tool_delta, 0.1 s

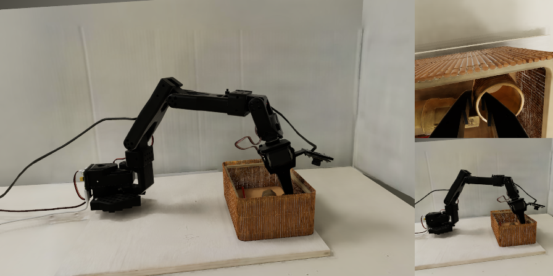R 119 220 520, 27 95 -13, -4 -12 -99, 5. Camera 272, -1 22 98, 100 6 0

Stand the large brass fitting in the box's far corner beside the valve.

R494501514500501500495
